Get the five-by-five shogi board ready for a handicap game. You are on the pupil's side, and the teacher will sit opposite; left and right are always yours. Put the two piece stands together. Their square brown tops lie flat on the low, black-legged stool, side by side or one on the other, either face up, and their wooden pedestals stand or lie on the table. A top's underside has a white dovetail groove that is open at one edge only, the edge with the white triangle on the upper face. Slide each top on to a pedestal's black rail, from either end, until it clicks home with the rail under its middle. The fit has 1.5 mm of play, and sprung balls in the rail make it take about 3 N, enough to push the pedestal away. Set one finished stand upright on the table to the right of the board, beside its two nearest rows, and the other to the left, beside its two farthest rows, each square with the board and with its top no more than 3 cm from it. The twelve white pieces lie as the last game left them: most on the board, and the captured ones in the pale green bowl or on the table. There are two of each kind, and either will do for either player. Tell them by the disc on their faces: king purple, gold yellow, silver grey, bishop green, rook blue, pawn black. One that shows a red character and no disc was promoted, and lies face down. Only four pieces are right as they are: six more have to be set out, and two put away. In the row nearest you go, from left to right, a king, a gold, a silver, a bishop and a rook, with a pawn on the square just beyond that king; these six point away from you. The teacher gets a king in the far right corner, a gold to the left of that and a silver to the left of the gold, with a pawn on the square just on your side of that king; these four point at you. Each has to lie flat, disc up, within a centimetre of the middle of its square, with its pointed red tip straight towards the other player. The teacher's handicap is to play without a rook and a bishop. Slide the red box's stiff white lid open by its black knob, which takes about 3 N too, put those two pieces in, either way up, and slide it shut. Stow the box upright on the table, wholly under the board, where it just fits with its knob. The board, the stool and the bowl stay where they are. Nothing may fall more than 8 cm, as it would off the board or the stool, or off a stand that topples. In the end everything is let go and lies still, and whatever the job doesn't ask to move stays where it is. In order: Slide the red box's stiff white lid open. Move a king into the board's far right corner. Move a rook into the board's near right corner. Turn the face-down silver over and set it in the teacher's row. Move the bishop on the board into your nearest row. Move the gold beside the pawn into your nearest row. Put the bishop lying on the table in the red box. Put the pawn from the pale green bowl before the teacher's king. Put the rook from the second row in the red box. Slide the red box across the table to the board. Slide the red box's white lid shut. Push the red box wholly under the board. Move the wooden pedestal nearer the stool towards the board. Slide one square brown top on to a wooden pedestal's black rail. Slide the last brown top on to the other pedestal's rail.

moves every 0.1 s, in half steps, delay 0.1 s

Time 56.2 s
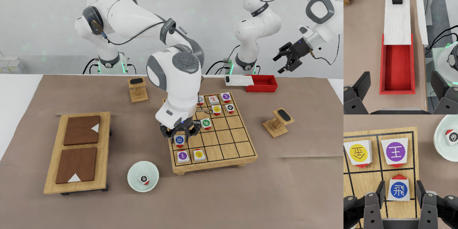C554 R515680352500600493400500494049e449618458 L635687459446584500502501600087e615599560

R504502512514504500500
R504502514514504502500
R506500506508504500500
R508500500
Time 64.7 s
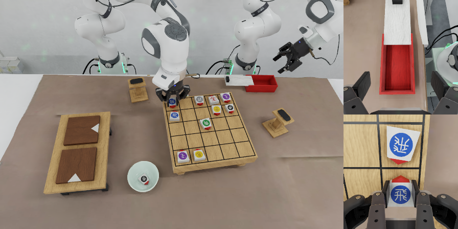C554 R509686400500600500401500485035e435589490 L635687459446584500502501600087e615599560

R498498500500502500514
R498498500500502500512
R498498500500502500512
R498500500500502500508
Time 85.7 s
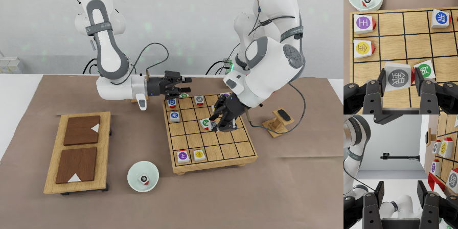C554 R527657403600500507500600500053e425588489 L543670361460592499494498600043e604596477

L518544406504490438490
L518544412504490442490
L518546420502492448490
L518554438502494462490
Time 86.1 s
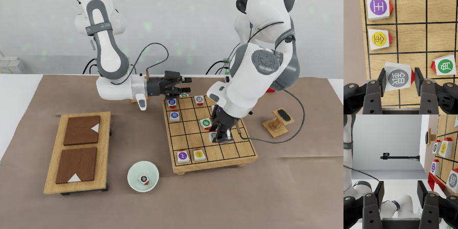C554 R527657403600500507500600500053e425588489 L543673352485599499490499600043e595606466

L518558454500494472490
L522558468502494480490
L526544480502494484490
L526536484502496486490
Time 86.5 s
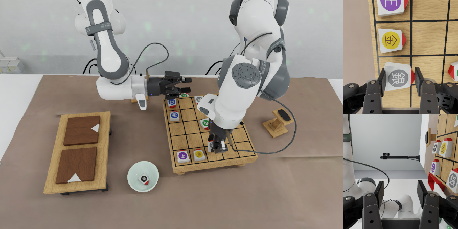C554 R527657403600500507500600500053e425588489 L543679346494600499489500599043e590615459

L524534488500496486490
L524536488500496488490
L522540488500496488490
L522544488500496488490
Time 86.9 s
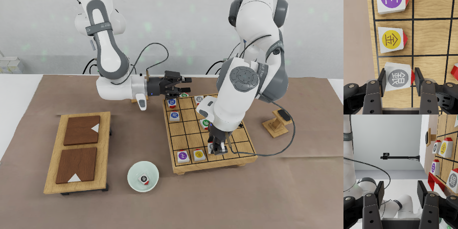C554 R527657403600500507500600500053e425588489 L543681346495600499489500599043e589616458

L522544488500496490490
L522540488500496490490
L524534490500496490490
L522530490500496490490
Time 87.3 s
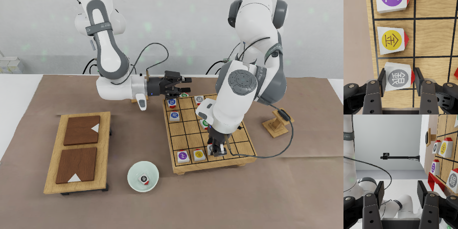C554 R527658403600500507500600500053e425588489 L543683346496600500489500599043e589616458

L522528490500496490490
L522528490500496490490
L522528490500496490490
L518524492500496492490
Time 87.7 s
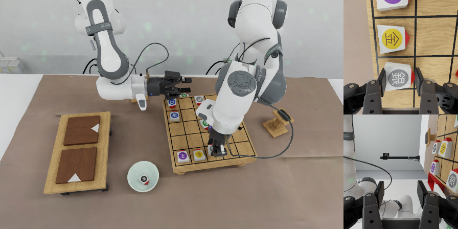C554 R527658403600500507500600500053e425588489 L544684346497600500489500599043e589617458

L512516494500498494490
L506506496
hold
hold
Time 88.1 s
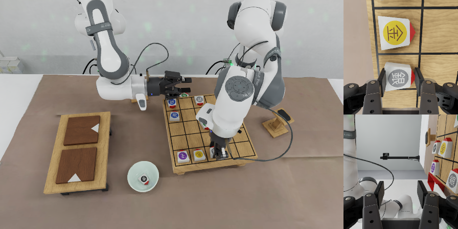C554 R527658403600500507500600500053e425588489 L546687345500600500488500599043e589618457

hold
hold
hold
hold
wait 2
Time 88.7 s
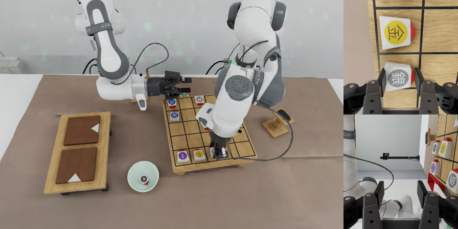C554 R527658403600500507500600500053e425588489 L546687345500600500488501599043e589618457

hold
hold
R474500490 L500502500500500500514
R448498484 L500502500500500500510
R420496476 L500502500500500500510
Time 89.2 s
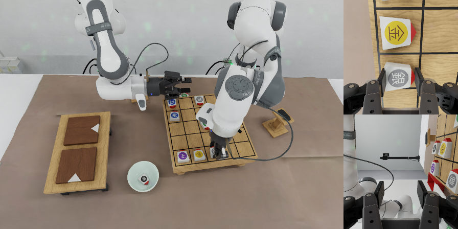C554 R526658402600500506500600500053e425588489 L546687345500600499488501599045e589618457

R402492476 L500502500500500500507
R394488478
R420488488
R424488490 L500486500
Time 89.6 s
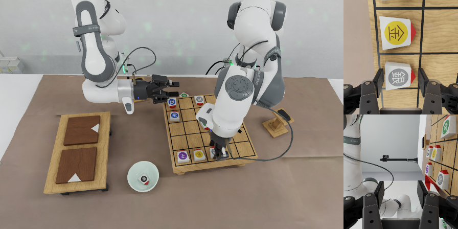C554 R513658397600501505499600500053e422588488 L546687345500600499488501599053e588618457

R422488490 L500472500
R412486486 L500458502
R424486488 L502462504
R420486486 L500468522502496500511
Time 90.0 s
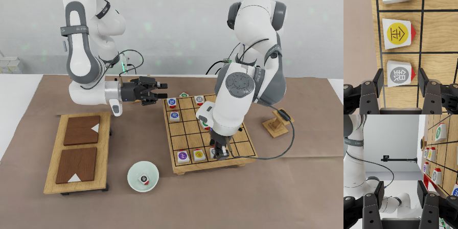C554 R502657395600501505499600500053e420588488 L545683344500600499488501599053e588618457

R418488486 L498476542502494500511
R410490482 L498480560504492500511
R424492484 L500482562504494500500
R424494482502496496500 L500488582502492502500
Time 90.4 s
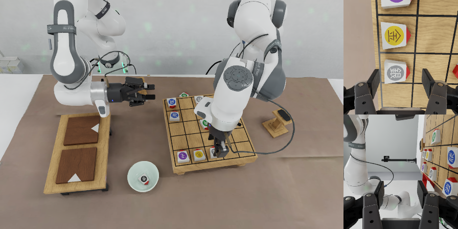C554 R491656392600502504498600500053e417588488 L544680347501600499485502599064e588616459

R422496480502494496500 L500496596502488502500
R418498478502494496500 L500504608502488502500
R438500482502494496500 L502504590502492502500
R448502484502494496500 L504504586502492504493
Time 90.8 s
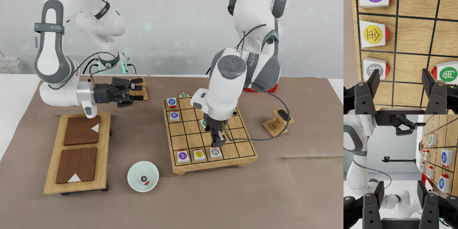C554 R480654389600502504498600500053e415589487 L542680356502600499480501598064e589608466

R462504490502492496500 L506504578500492504493
R466504492500492496500 L506506572500492504493
R466502492500494496500 L504506568500494504500
R468502494502494496500 L504504562
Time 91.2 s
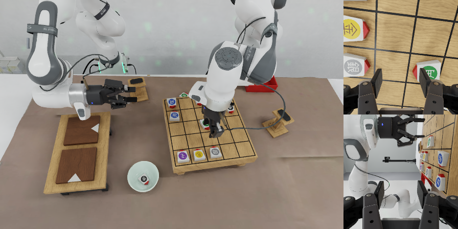C554 R475654387600502504498600500053e413589485 L542680364501600500475501597057e591602473

R476502498502494496500 L504502554500496502500
R482504500502494496500 L504502548
R486504500502494496500 L504502544
R488504502502494496500 L502502540
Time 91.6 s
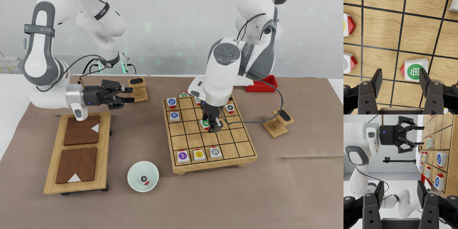C554 R473654387600502504498600500053e412590484 L542681369502600500473500596057e593599477

R488504502500494496500 L502502540498498504500
R488504502500494496500 L502500538
R488504500500494496500 L502500534
R492504498 L504498530
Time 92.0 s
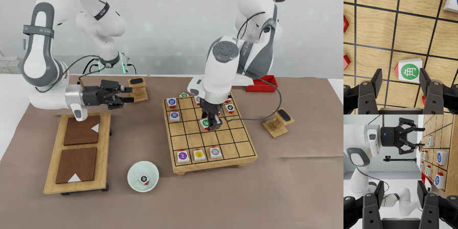C554 R472654387600501505499600500053e412590483 L541681372501600500472500596057e594598478

R498502498 L504498524
L504498522
R504498502 L502500520
R504498504 L502500520
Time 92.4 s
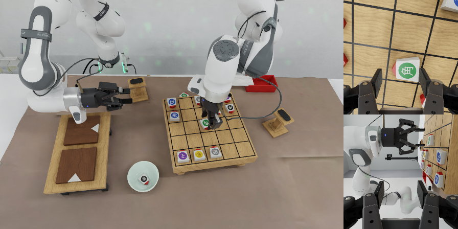C554 R471655386600499507500600501053e411591481 L541681373501600500472500596057e595597479

R504498504 L504500520
L504500518
L502502512
L500502504
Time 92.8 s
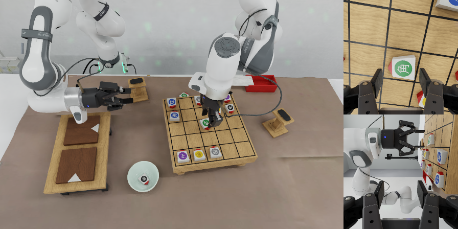C554 R472655387600499508501600501053e411591481 L542680375500600499472501596057e596596481

hold
L498504496
L496502496
L498502496
L498502494
L500502494
L500502494
L500502494
L500502494
L500502494
L498500494
L498500496
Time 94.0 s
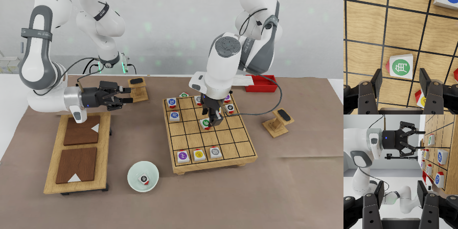C554 R471655387600500507500600500053e411591481 L542681376500600499472500596057e597595482

L498498496
L498498496
L498498498
hold
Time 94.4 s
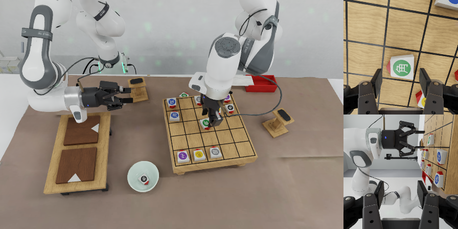C554 R471655387600500507500600500053e411591482 L542681375500600499472501596057e596595482

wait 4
L502512500
L500526500
L500538500
L500546498
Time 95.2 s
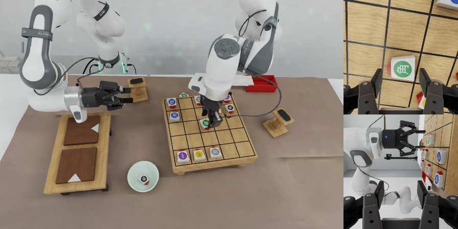C554 R471655387600500507500600500053e411591482 L542682375500600500472501596057e596596481

L500536500
L500524504
L500512506
L500504508
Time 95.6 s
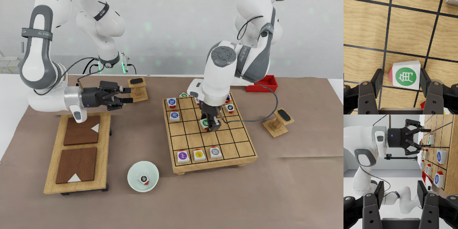C554 R471655387600500507500600500053e411591482 L542687374501600500472501596057e594597479

L500502508
L502500510
L500496510502500502460
L500494508502500502460
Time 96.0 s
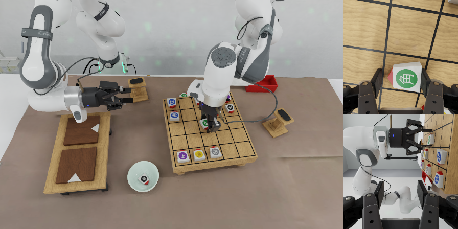C554 R471655387600500507500600500053e411591482 L542688374501600499472501596057e595597480

L500494506500500502460
L500498506502500502460
L498500504502500500460
L498500500500500500460
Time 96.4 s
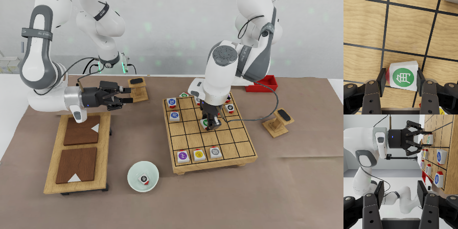C554 R471655387600500507500600500053e411591482 L542687375501600499472501596046e595596480

L496500500
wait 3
L498476498
L498452498
L484438520500504500490
L472432544502506500490
L472448544502506498490
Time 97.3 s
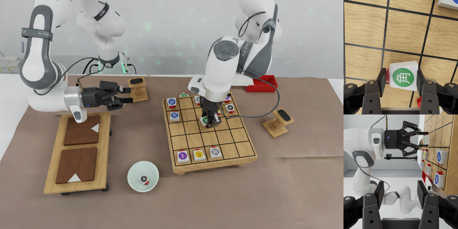C554 R471655387600500507500600500053e411591482 L541683376499600499473501596046e596595482

L466468556502508496490
L466486566502508494490
L462498576500508494490
L462500584500510494490
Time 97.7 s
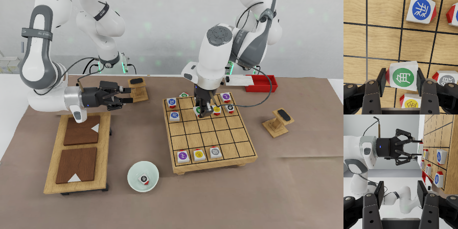C554 R471655387600500507500600500053e411591482 L533677384497600500478499598046e598593486

L464498584498510492490
L472494574496510492490
L476500564494508492490
L482506554494506494490
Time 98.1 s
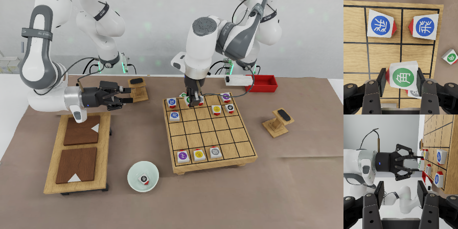C554 R471655387600500507500600500053e411591482 L525677397498600502485497599046e599591490

L492510536494504494490
L502522518494502494490
L508528504492500494490
L510532496492498494490
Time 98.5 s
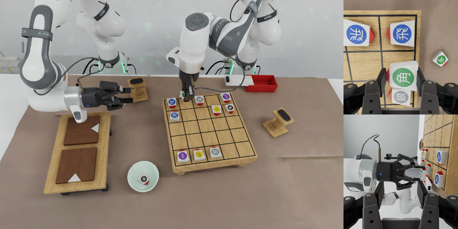C554 R471655387600500507500600500053e411591482 L521679404498600503488497599046e600590492

L510524494492498494490
L510520494494498494490
L508518492494498494490
L508518490494498494490
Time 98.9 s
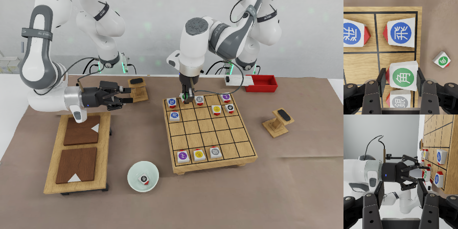C554 R471655387600500507500600500053e411591482 L522683405498600503488497599046e599590493

L506520490492498494490
L506522488492498494490
L506520488494498494490
L506514488494498494490
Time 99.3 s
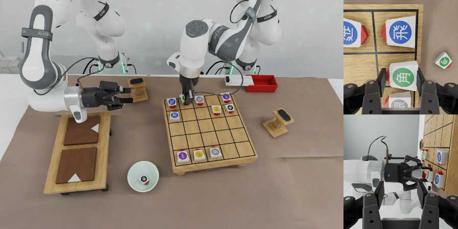C554 R471655387600500507500600500053e411591482 L522685405498600502488497599046e599590493

L504508486494498494490
L504506486494498494490
L504504486494498494490
L504504486494498494490
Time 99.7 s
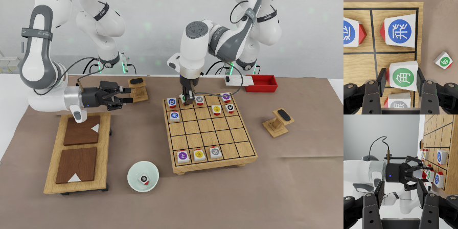C554 R471655387600500507500600500053e411591482 L522686405498600502488497599046e599590493

L502504488494498496490
L500504490
L498504494
L498504498
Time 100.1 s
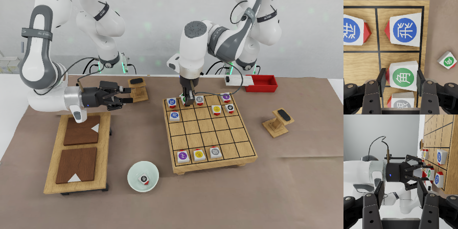C554 R471655387600500507500600500053e411591482 L523686404500600500487500599046e599590492

hold
hold
hold
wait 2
L500498498500500500514
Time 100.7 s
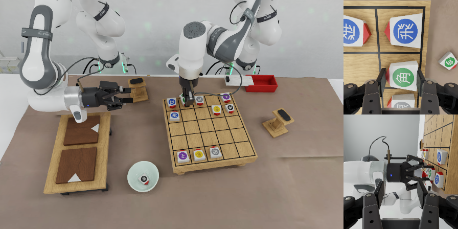C554 R471655387600500507500600500053e411591482 L523687404500600499487501599046e599591492

L500498498500500500510
L500498498500500500510
L500498498500500500507
hold
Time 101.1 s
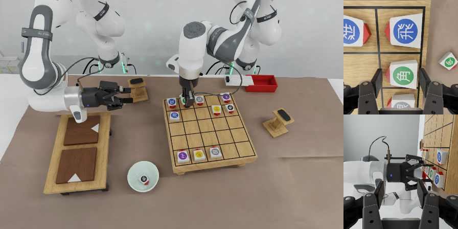C554 R471655387600500507500600500053e411591482 L523687404500600499487501599056e599591492

hold
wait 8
L502476500
L502452500
L532448492502504498500
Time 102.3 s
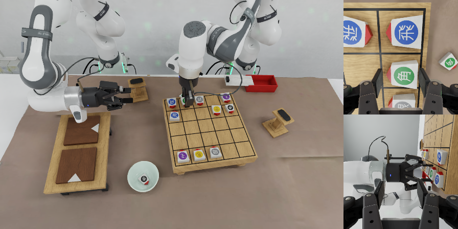C554 R471655387600500507500600500053e411591482 L522686403500600499487501599055e599591492

L562452484502508498500
L570466486502508500500
L584482486502512500500
L590494488502514500500
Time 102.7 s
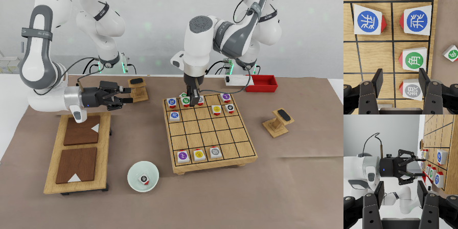C554 R471655387600500507500600500053e411591482 L528680399500600498488502599055e601590493

L598504492504516500500
L576504502504512500500
L570504504502512502500
L560502506502512502500
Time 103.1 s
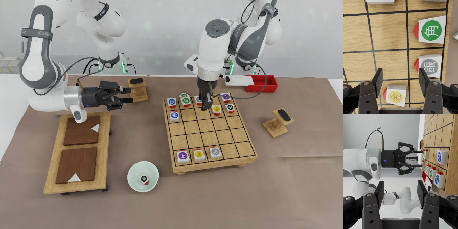C554 R471655387600500507500600500053e411591482 L540680394501600499493501600055e604589493

L558502506502512502500
L554502506500510502500
L546502506500510502500
L538502510500510504500
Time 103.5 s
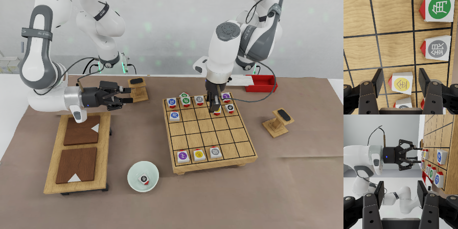C554 R471655387600500507500600500053e411591482 L547680392502600500496501600055e607589493

L532502510500508504500
L528502510500508504500
L526500510500508504500
L526500508498508504500
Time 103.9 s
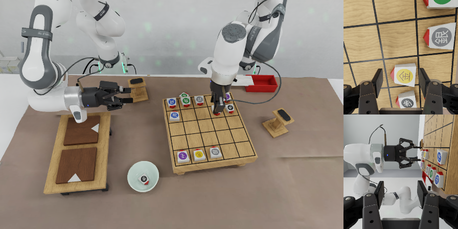C554 R471655387600500507500600500053e411591482 L551680391502600500498500600055e608588494

L526500508498508504500
L520500510498506504500
L516500514500506504500
L510500514500506504500
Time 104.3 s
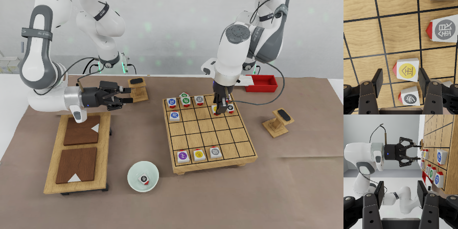C554 R471655387600500507500600500053e411591482 L553680390502600500499500600055e608588494

L508500516500506504500
L508500516498504504500
L508500516
L508500514
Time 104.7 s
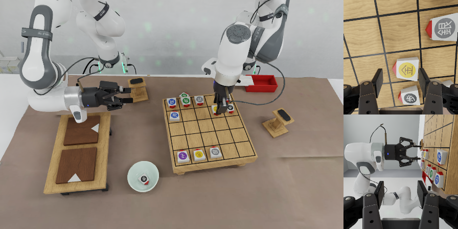C554 R471655387600500507500600500053e411591482 L554681391501600500500500600055e609588494

L506498510
L502498506
hold
hold
